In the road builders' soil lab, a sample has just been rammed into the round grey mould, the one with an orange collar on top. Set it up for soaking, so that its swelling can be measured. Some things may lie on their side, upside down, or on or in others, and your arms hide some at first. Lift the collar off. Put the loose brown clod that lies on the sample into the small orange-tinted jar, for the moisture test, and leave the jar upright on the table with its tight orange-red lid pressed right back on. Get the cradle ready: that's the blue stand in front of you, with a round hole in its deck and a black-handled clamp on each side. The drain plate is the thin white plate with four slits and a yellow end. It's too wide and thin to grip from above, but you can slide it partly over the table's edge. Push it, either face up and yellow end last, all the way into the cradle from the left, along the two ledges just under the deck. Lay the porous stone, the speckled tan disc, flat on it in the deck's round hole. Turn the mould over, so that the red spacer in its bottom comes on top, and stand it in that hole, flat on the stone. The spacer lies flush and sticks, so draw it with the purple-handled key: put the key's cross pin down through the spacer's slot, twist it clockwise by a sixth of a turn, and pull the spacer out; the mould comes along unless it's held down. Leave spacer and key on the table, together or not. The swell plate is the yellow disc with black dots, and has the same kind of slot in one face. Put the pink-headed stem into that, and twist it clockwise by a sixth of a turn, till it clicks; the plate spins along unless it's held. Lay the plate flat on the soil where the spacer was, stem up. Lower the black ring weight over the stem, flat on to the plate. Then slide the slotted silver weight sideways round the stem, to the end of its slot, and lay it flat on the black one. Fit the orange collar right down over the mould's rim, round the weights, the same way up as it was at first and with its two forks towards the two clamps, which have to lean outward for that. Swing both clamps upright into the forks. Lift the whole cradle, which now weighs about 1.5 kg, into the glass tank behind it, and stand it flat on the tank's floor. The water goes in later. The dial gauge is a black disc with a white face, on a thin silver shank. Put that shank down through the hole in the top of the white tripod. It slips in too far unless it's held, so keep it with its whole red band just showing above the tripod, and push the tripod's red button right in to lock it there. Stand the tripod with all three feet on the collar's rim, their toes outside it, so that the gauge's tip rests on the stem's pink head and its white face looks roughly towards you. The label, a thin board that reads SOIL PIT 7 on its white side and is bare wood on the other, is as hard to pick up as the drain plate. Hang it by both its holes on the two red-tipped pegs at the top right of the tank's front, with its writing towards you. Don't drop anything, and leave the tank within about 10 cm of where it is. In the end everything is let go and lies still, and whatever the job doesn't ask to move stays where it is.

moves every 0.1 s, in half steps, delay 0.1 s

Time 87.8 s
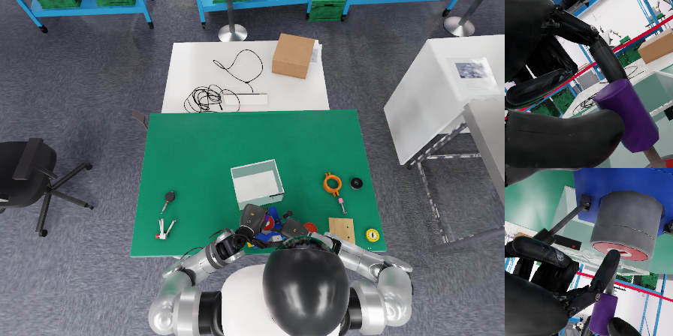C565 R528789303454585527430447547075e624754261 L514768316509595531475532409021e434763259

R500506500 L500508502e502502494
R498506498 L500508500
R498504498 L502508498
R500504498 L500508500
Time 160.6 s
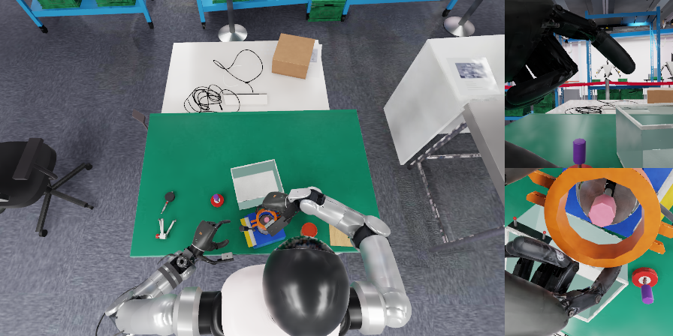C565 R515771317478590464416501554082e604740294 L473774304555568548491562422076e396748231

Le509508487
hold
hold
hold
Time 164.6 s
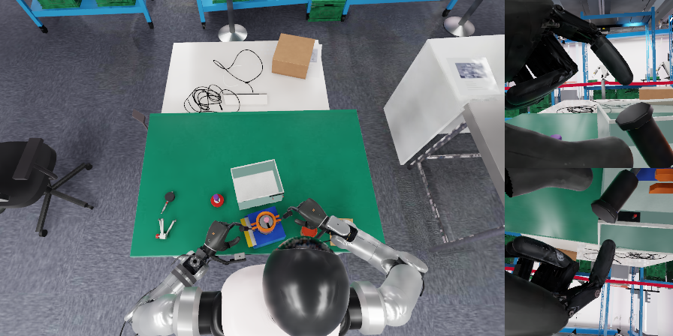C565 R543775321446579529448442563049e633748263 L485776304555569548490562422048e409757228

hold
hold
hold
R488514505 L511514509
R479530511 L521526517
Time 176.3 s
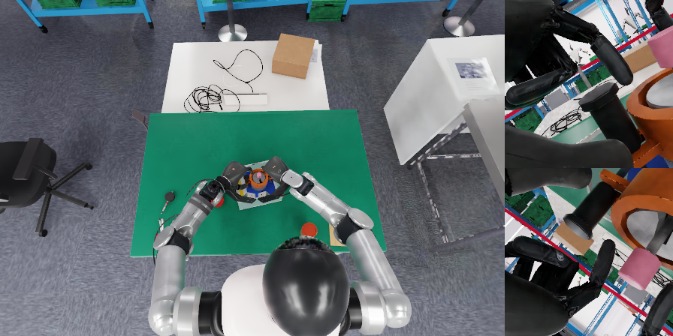C565 R519777370496592539429470564051e589735299 L495777364519594528456534417050e429743287

R508456499 L488464499
R533446490496504498500 L465444488498496504500
R560456474492506497500 L438448474496492504500
R595490456488510497500 L403466458494488506500
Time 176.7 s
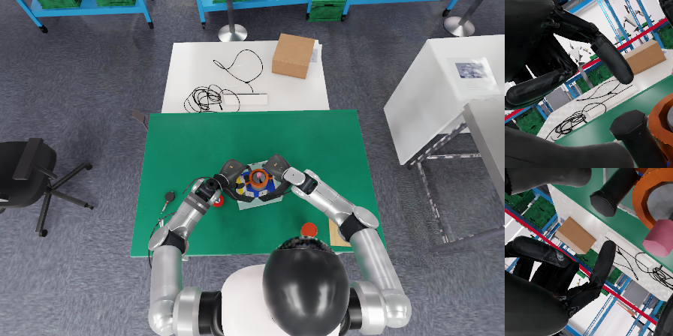C565 R522767367497593537429472565053e595734299 L491767362518595527456532416052e423742285

R614520441484512495500 L384478443493486508500
R626546434480514493500 L374480438491484509496
R622550434480512495500 L376476438491484509500
R620560434480512495496 L376478440491486509500
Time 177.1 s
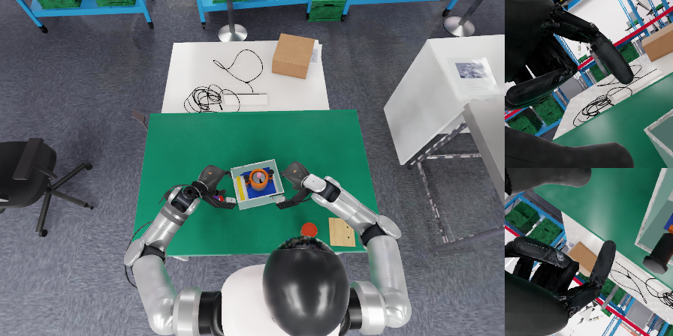C565 R542769356499596527434479572053e613738292 L470760350512596524463527411052e405740274

R618566436482512493500 L376480440491486509500
R614572435482512493500 L374488438491484509500
R614574435480512495500 L374496436491484509500
R612576435480512495500 L374514434489484511493
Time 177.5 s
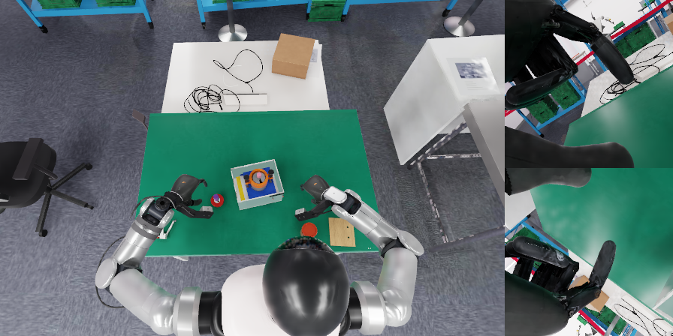C565 R563780343502599515439489579053e630740279 L446754338507598520471521407052e389732259

R612576435482512493500 L374526434489484511493
R610576433480510493500 L380550436489486509495
R612576433480510495500 L384568437489486509500
R614574433482512495495 L392588439487486509500
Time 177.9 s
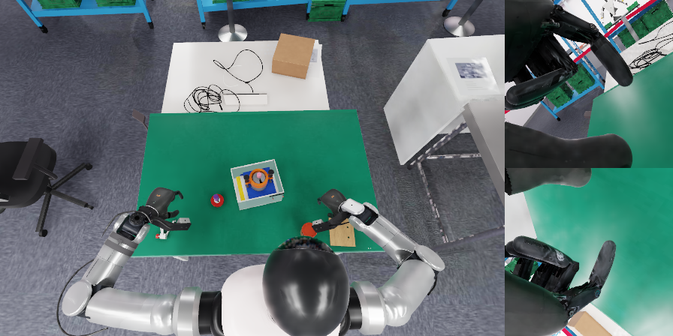C565 R583793331503600504445499583053e641737266 L423758327501599517479517404044e378719242

R616572430480512493495 L398598440487486511500
R606568435480510493500 L408608444487488509500
R598564440482510493500 L415614449488490507500
R562560460488506495500 L425620453490492505500
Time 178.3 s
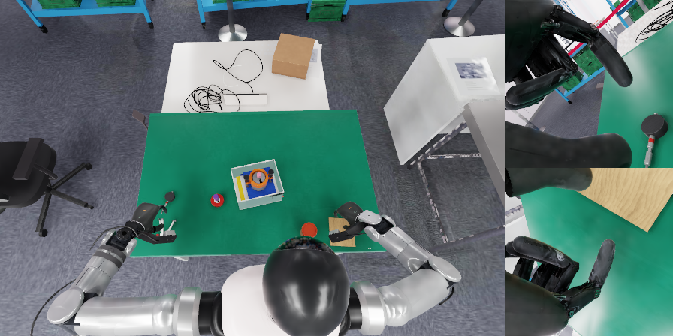C565 R603805320505600492450509586048e648734257 L404776317495599512486511402044e376713235

R531558478494504496500 L431622456490490505500
R509534489 L442618464492490503495
R507516490 L448610469494492502495
R507508492 L460584476494494502500
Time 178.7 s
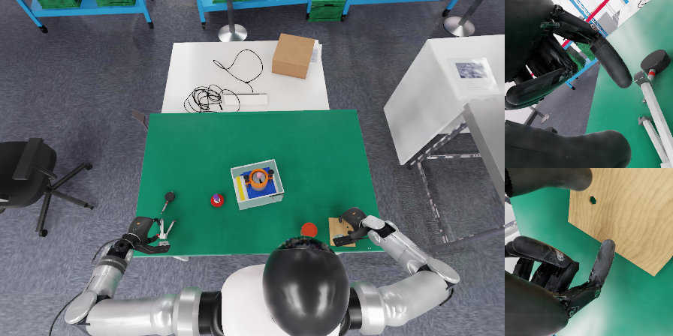C565 R608813317505599490452512587048e647735256 L391800310493599508491507401040e380726233

R507506492 L473558484494496502500
R507506492 L483528491
R508506494 L492512495
R508506494 L494504494
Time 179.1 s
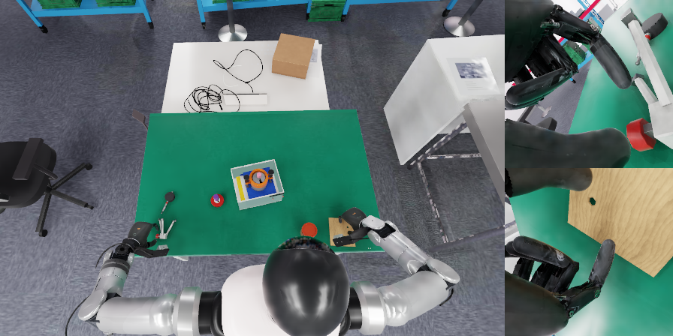C565 R608813317505599489453512587048e647735256 L387809308492600506493505400039e384733235

R506504496 L496506494
R504502498 L495506492
L495506492
L496504494
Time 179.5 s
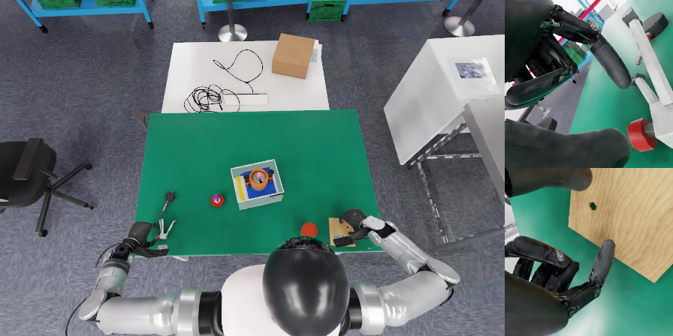C565 R609814316506599488453513587048e647735256 L387809308492600506493505400039e384733235

L496502496
hold
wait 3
R500508500 L498518500
R500516500 L498538500
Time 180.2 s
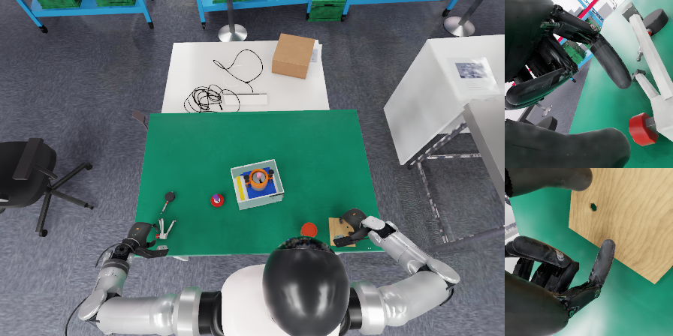C565 R609814316506599488453513587048e647735256 L386810307491599505493504400038e385734235

R494516500 L502542504
R494512500 L500538506
R496508502 L501520508502498498463
R496508502 L504504506502498498463
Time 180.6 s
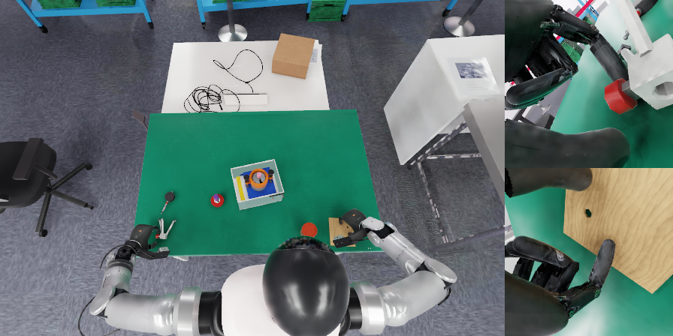C565 R609817316506599488453513587048e646736256 L385818306491599504493504400038e388739238

R497508480 L502498506502500500485
R497506456 L502498504502500500486
R500506440 L500498504502500500486
R502508438 L502498504
